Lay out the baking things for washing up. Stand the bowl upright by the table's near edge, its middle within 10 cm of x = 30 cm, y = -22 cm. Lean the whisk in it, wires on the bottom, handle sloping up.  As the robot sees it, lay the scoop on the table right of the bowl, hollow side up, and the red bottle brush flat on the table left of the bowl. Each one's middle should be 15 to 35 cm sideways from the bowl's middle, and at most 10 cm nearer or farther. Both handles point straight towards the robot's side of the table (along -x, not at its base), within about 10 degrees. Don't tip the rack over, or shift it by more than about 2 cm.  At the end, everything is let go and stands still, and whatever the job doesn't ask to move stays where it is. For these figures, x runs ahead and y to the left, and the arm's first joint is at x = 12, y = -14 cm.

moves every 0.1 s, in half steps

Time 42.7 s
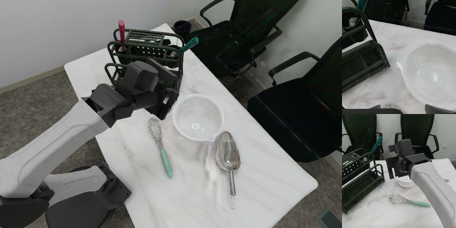C564 R491627325548569554573502432074

R520504479494496499500
R542510459488492498500
R543512458487492500500
R543522455481486501500
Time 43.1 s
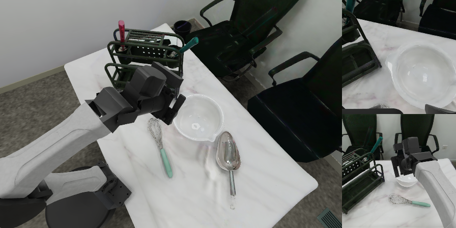C564 R497626319551569552574497432074

R545532454479482505500
R550534450478482504500
R554536447478480502494
R554536447478478502494
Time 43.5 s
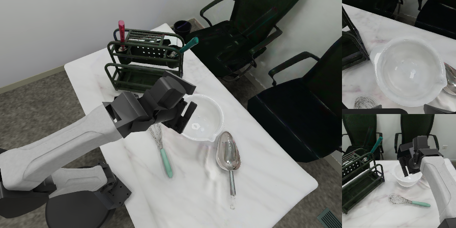C564 R506629310548574547577490437068

R555536444478478502500
R555538444478478504500
R555538444478476502500
R557538445480476503500
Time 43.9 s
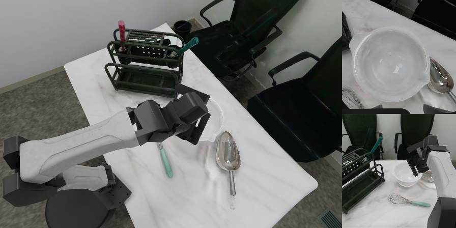C564 R516633300545578542581483444068

R556540442480476503500
R558542443480476503500
R556542442480476503500
R556542442478476502494
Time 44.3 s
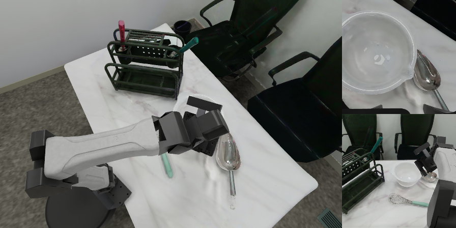C564 R526637289542582538586477454066

R556544442478478502494
R556544442480478503500
R556546439479478505500
R557548437479478505500
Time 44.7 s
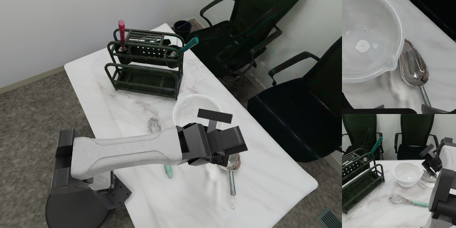C564 R536640280540585533589472465062

R557548437480478503500
R555550436480480503500
R553552435479480505500
R549550438479482505500
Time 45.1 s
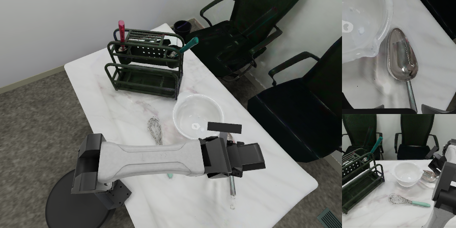C564 R547645271539587530591467476062

R535544453484486505500
R526542455485488506500
R525538459487490507500
R525540459486492509500
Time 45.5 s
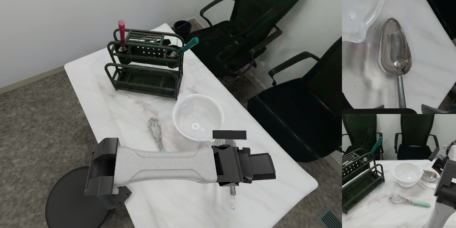C564 R553647265539588527592464484062

R518542462488494509500
R512540465489494508500
R507538470491496509500
R506536472491498509500
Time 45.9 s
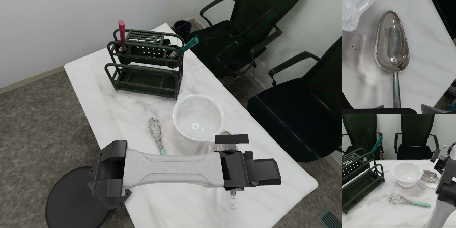C564 R556648262538589526592463490062

R508538473493498510500
R506540472493500510500
R505540471493500510500
R500536475494500511500
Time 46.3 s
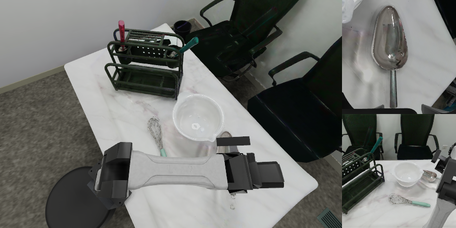C564 R558649261538589525592463492062

R497532480494502511500
R496532482497502510500
R493534483497504510500
R492534485496504512500
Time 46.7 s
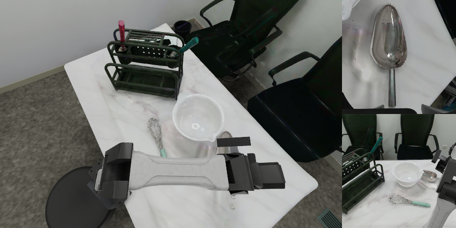C564 R558649260538589524592462493062

R492534485496504512500
R494530485497502510500
R496518491
R497506496
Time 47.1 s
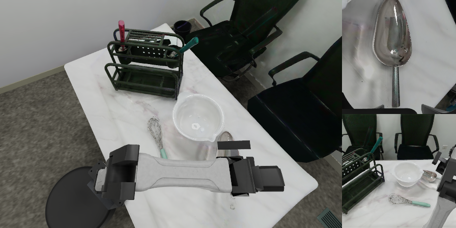C564 R558653258535591522594466492062

hold
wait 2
R506530506
R515556510
R517574511
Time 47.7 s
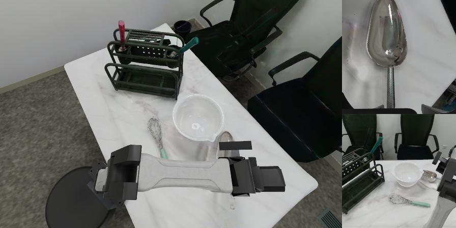C564 R561655258538590522592463492062

R501588514501500510500
R495580513501500510500
R497564514501500507500
R495550513
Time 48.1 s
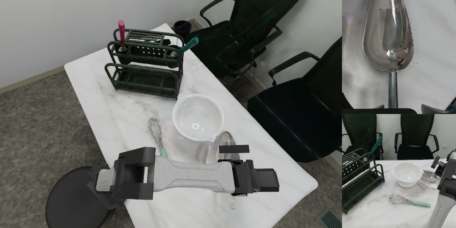C564 R562665258536591522593465492062

R495546513
R492544514
R491542516
R490542515
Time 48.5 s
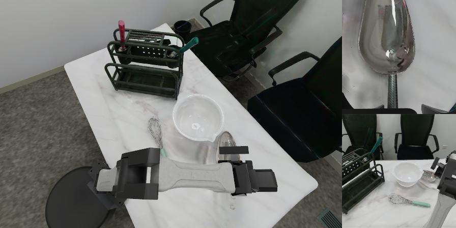C564 R563668258536591522593465492062

R489540517
R489542517
R489536517
R486530517
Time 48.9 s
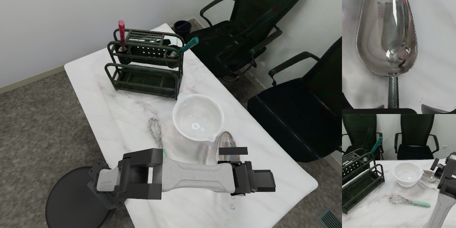C564 R564671258536591522593465492062

R486526517
R489524517
R489522517
R489522517
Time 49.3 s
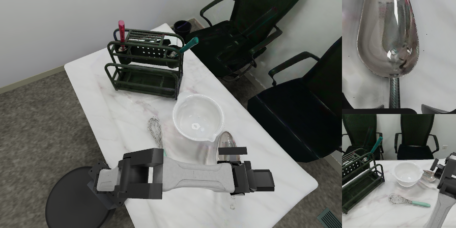C564 R563672258536591522593465492062

R490518515
R493512510
R496506503
hold
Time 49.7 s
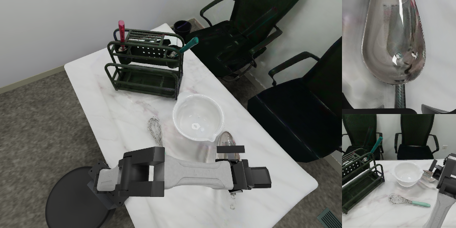C564 R562674260534591522594467492062

hold
hold
hold
R501498498501500498460
R501498498501500498460
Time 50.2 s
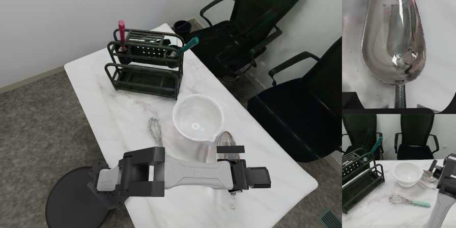C564 R562674260534591522594467492037

R496474495500500500460
R490450493500500500474
R490426490499500497484
R497400489500500491484
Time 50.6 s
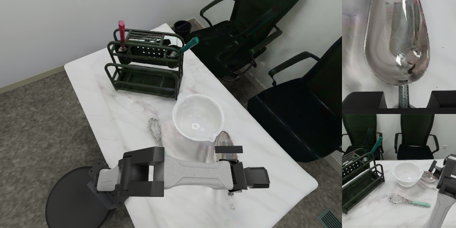C564 R557674260527594522596474492016

R509402491500498487484
R527404492501498478490
R533412493502498476490
R529420493501498478490
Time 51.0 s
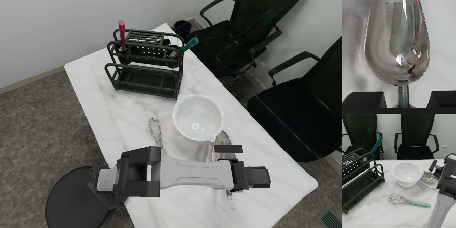C564 R556672260526594522597476492016

R529422493502498480490
R529422493502498480490
R524430493502500480490
R515454494500500487490
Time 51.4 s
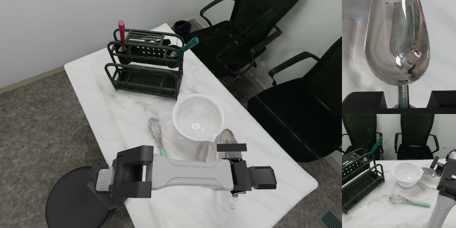C564 R559663259533592521594468492016

R505484498
R503506504
R500514504
R498514504
R498514504
R498512504
R498512504
R499512502
R499512502
R499512502
R499512502
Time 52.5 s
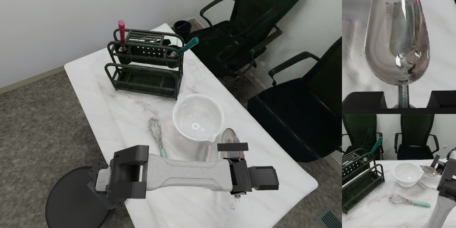C564 R560661258535591521594466492016

R475510484501510503490
R453506465502520501490
R439504458503524504490
R427484447501530503490
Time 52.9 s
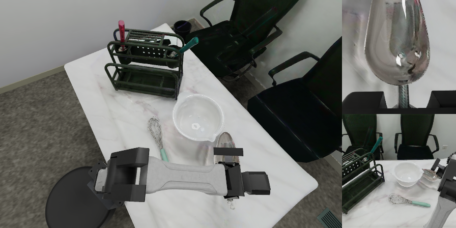C564 R554666255533592520594469486016

R430464444500534496490
R422462442498536495490
R417470439497536496490
R413480437496538498490
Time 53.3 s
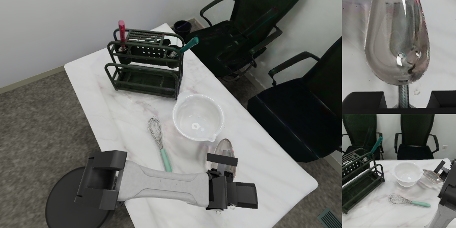C564 R543663247537591516591468472016

R411486438496538498490
R433486455496528500490
R432490457496530500490
R427496454496536498490
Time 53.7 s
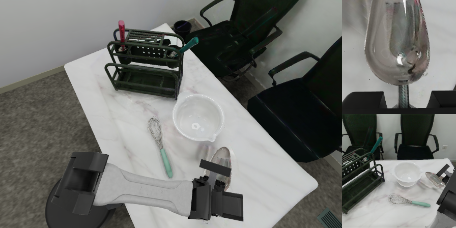C564 R534663241539591511586467461016

R423500454497536501490
R430506453497542501490
R439512461496542498490
R449510472496534500490
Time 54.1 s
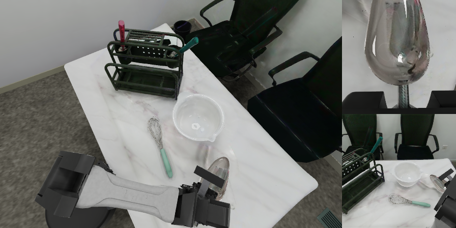C564 R526665236541591505579467448016

R460518481497524501490
R475520487496516498490
R477522488496512500490
R476520489496510503490
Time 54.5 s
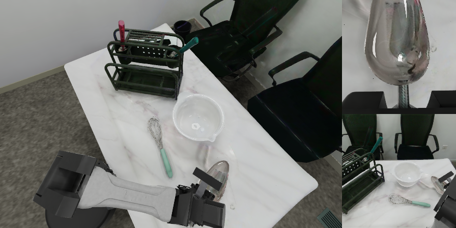C564 R524669235542591502575466443016

R478520490496510503490
R478522490498510504490
R475526491497508505490
R475530491497508505490
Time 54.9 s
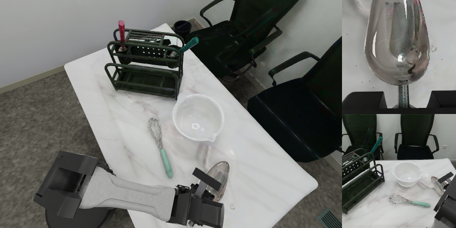C564 R524670235544590501574465443016

R475530491497508505490
R474530493498508508490
R474526493498508508490
R475522491498508508490
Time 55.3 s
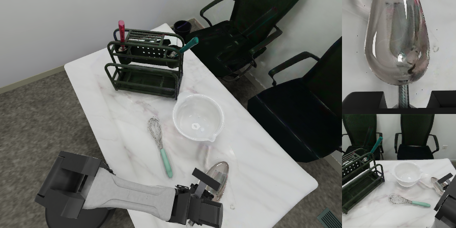C564 R524672235544590501574465443016

R475518491498508508490
R475518491498508508490
R477516492499508506490
R477516492499508506490
R480512491497508505490
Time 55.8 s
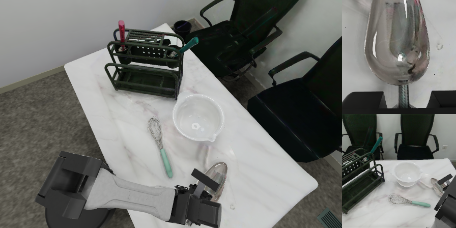C564 R522674234542591501574467442016

R488506493498506504490
R495502497
hold
hold
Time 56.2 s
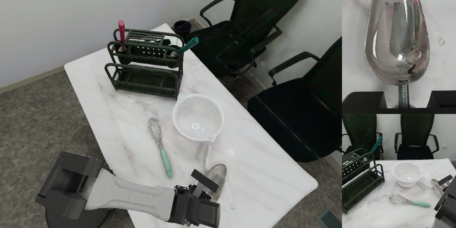C564 R521674234541591499573467440016

hold
R500498500500498500540
R500498500500498500540
R500498500500498500540
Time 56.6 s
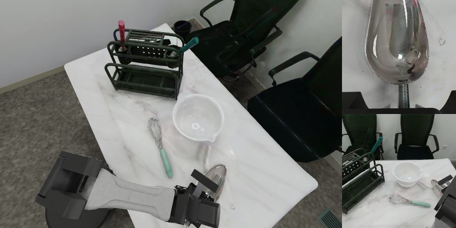C564 R521674234541591499573467440052

R500498500500498500529
R500498500498498499510
R500498500498498499506
hold
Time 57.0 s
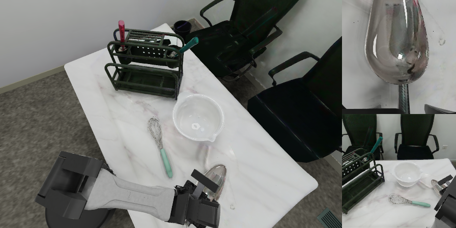C564 R521674234541591499573467440072

hold
hold
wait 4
R500484500
R498470499
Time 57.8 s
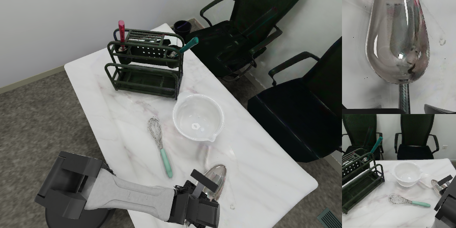C564 R521674234540592499573467441072

R492450498
R493434496
R495414493499502493500
R499402490499502490500
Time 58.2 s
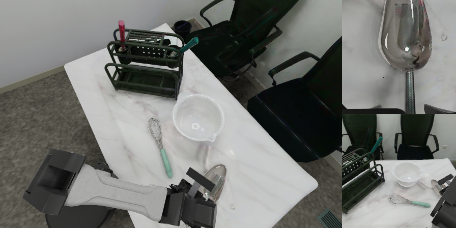C564 R515667234537593500575470440072

R504424497501490494500
R509452505504476497500
R506476523507464504500
R500482538511456506500
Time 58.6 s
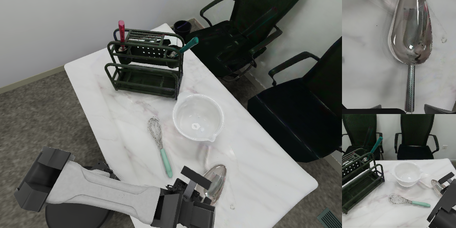C564 R512661235533594505581474448072

R498480558513452505493
R497478573514448503493
R493478585514448503500
R493478594515448501500
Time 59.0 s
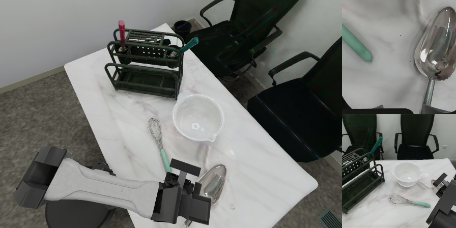C564 R507661245523596518593484467065

R497480573512460499500
R491484572512462502495
R481488578513462505495
R484490571512466504500
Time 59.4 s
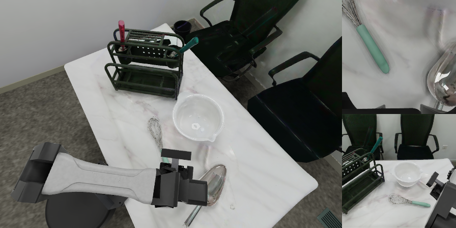C564 R504660255516595526598488486059

R482492572513466505500
R477496567511466508500
R476498566511466508500
R479498559511468508500
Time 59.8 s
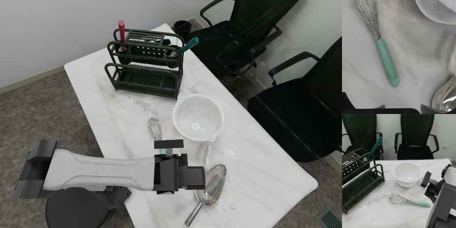C564 R501660264507594532600492502060

R482500550511470508500
R485500544510474507500
R490500540508476507500
R493500535508480507500
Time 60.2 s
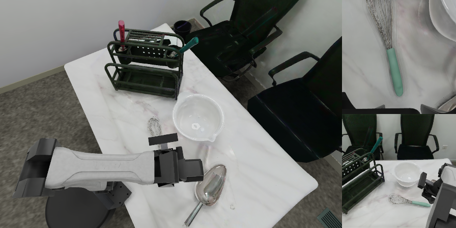C564 R499660269501594535599494514060

R493502530507480508500
R494504528508476511500
R495504529508474511500
R503500531509472509500
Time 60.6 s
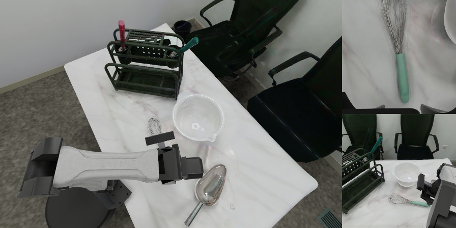C564 R496662271491593537597499524060

R511494526508478502500
R514492521507486499500
R511492517504492500500
R512492516504494500500
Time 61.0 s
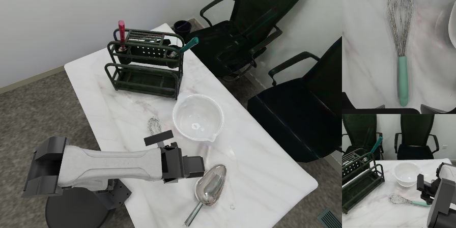C564 R496662272489592538595499530060

R510492515
R510492515
R509494512
R504498509
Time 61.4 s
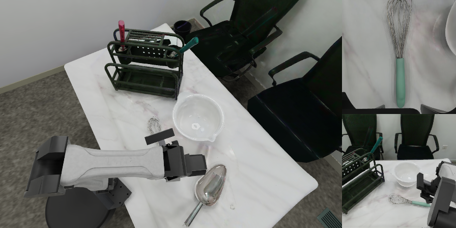C564 R497661274489591539595498532060

R500498504
R499500502
hold
hold
R498528504
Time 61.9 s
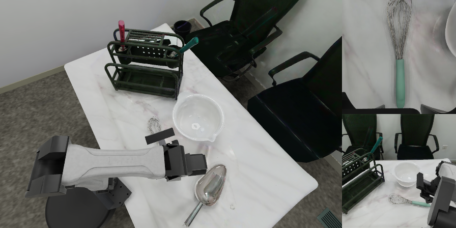C564 R497661274488591539595498532060

R493554508
R485568508
R468574505498502512500
R471564503498504512500
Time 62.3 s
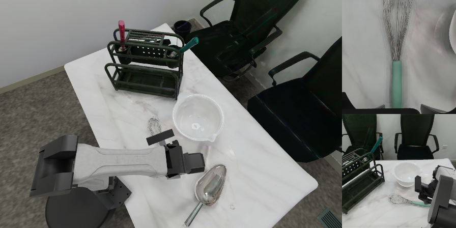C564 R499669276490591539594496534060

R474556502499504511500
R472548501498504508500
R475542500498504508500
R475534500498504508500
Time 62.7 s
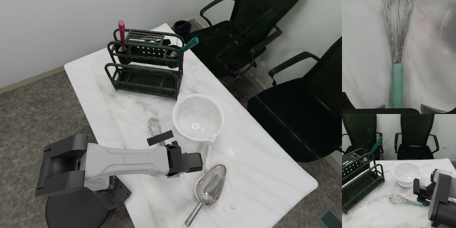C564 R498674277489591539594497534060

R476534498498506508500
R476534498498506508500
R474534497498504508500
R474534497498504508500
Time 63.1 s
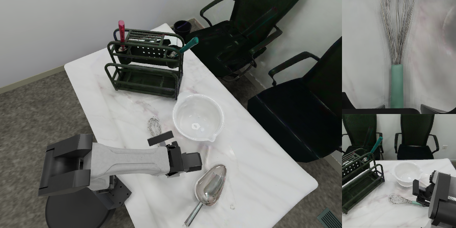C564 R498677278489591539594497534060

R477528497498504508500
R478524495498504508500
R478520495498504508500
R478518495499504506500
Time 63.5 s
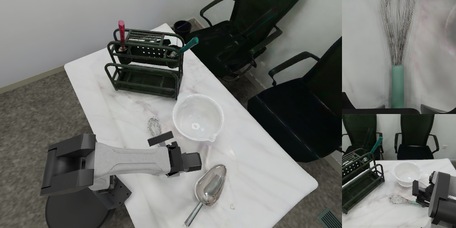C564 R498678278488591539594497534060

R478516495499504506500
R478516495499504506500
R484510496499504506500
R492506498
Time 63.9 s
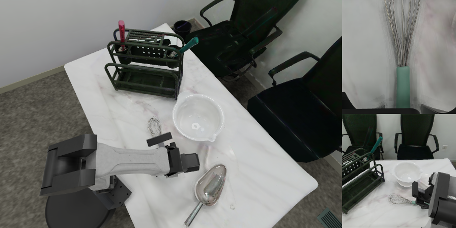C564 R495680278486591539594500533060

R496502498
hold
hold
hold
hold
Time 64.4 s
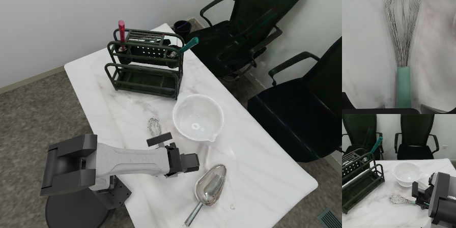C564 R495680277486591539595501532060

R500500500500500500460
R500500500500500500460
R500500500500500500460
R500500500500500500476
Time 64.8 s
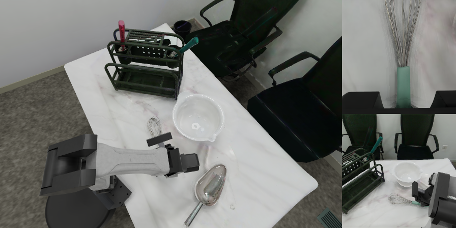C564 R495680277486591539595501532021

R500500500500500500479
R500500500500500500480
R500500500500500500480
R508470502
R514442503
R528414506
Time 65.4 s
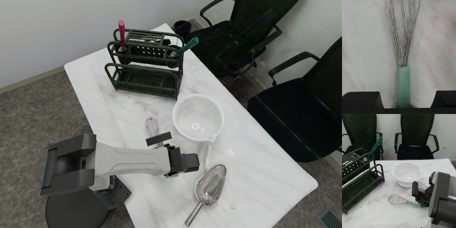C564 R492677277481591538594506532021

R552396512503500486490
R554390513502500483490
R548388512502500483490
R538416509501500485490
